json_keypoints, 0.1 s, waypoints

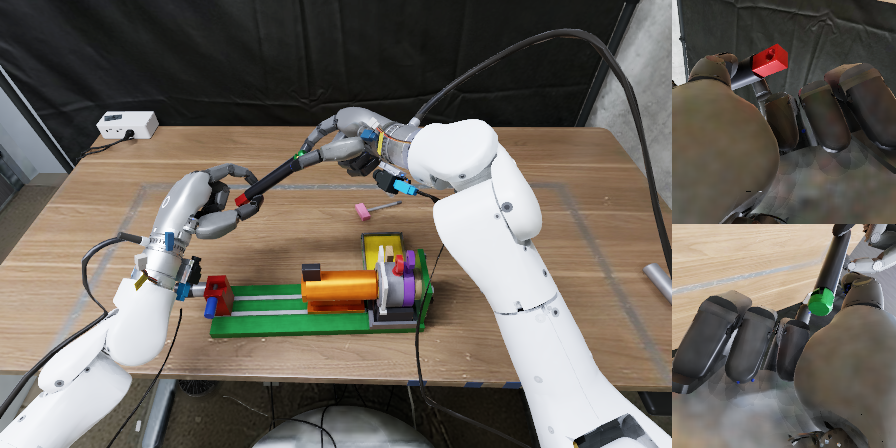R 536 73 263, -8 78 -62, -95 12 28, 42, tips -60 -140 229, -57 -191 228, -27 -140 130, -8 -146 121, 9 -152 116. L 527 154 209, 55 -71 -45, 83 42 36, 17, tips -57 158 216, -58 186 217, -28 152 127, -8 158 118, 9 162 111. Camera 64 4 642, 67 3 -74, 2 -100 -2
{"right": {"points": [545.6, -20.9, 337.5, 566.0, 69.2, 254.8, 507.0, 76.9, 271.8], "thumb": [-60.3, -139.6, 228.8], "index": [-56.9, -190.8, 228.0], "middle": [-27.4, -139.9, 130.5], "ring": [-7.8, -146.3, 121.5], "little": [8.7, -151.8, 116.1]}, "left": {"points": [460.7, 238.3, 262.3, 542.1, 161.3, 215.4, 511.0, 145.8, 201.8], "thumb": [-56.6, 157.7, 216.1], "index": [-57.8, 185.5, 216.7], "middle": [-27.8, 151.9, 126.8], "ring": [-8.5, 157.5, 117.9], "little": [9.2, 162.2, 111.3]}}

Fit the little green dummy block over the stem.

{"right": {"points": [548.1, -33.5, 344.9, 570.8, 55.5, 261.3, 509.9, 64.3, 278.6], "thumb": [-59.8, -140.6, 228.6], "index": [-56.5, -189.6, 227.8]}, "left": {"points": [461.3, 239.4, 262.8, 538.2, 159.9, 214.1, 514.4, 148.2, 203.9], "thumb": [-56.9, 157.0, 216.4], "index": [-57.7, 185.3, 216.7], "middle": [-27.9, 151.9, 126.7], "ring": [-8.5, 157.6, 117.8]}}
